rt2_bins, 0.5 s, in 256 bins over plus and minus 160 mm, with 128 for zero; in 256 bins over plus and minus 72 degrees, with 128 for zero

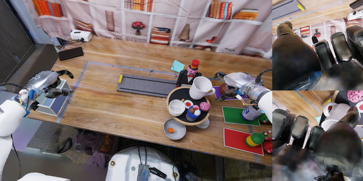R 497 -265 258, 17 40 -90, -98 -5 -21, 92, tips 32 -115 241, 30 -227 240, 36 -145 142, 59 -145 137, 72 -151 118. L 403 383 271, 38 -40 -83, 91 31 27, 58, tips -50 140 227, -49 210 224, -21 160 127, 2 159 126, 18 171 111. Camera 30 28 884, 54 9 -84, 16 -99 0

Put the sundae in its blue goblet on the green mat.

0 70 184 112 144 123 118 0 128 128 128 128 128 128 128 128 128 128 128 128 128 128 128 128 128 128 128 128 128 92 128 128 128 128 128 128 128 128 128 128 128 128 128 128 128
